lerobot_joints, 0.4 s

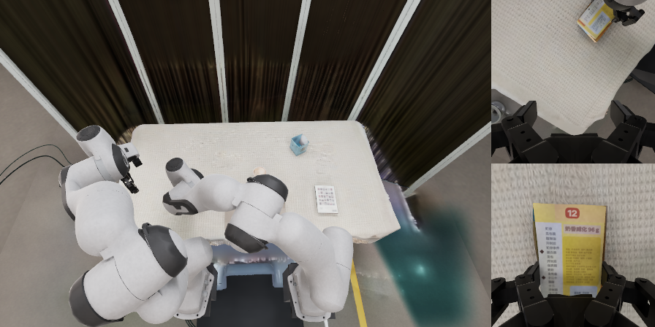R joints 72 39 -16 -103 15 140 97, 352 295 45, 0 -1 -100, -100 7 0, 65. L joints 24 -27 12 -148 7 121 39, 315 485 284, 0 0 -100, -79 -61 0, 85. Camera -141 14 1206, 51 1 -86, 2 -100 0
{"right_j1.pos": 72.0, "right_j2.pos": 39.3, "right_j3.pos": -15.6, "right_j4.pos": -103.5, "right_j5.pos": 15.0, "right_j6.pos": 140.3, "right_j7.pos": 96.7, "right_grip.pos": 77, "left_j1.pos": 23.8, "left_j2.pos": -26.8, "left_j3.pos": 12.3, "left_j4.pos": -147.8, "left_j5.pos": 6.6, "left_j6.pos": 121.4, "left_j7.pos": 38.8, "left_grip.pos": 99}

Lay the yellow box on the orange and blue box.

{"right_j1.pos": 71.9, "right_j2.pos": 39.6, "right_j3.pos": -15.5, "right_j4.pos": -103.3, "right_j5.pos": 15.3, "right_j6.pos": 140.7, "right_j7.pos": 96.9, "right_grip.pos": 100, "left_j1.pos": 23.8, "left_j2.pos": -26.8, "left_j3.pos": 12.3, "left_j4.pos": -147.8, "left_j5.pos": 6.6, "left_j6.pos": 121.4, "left_j7.pos": 38.8, "left_grip.pos": 100}
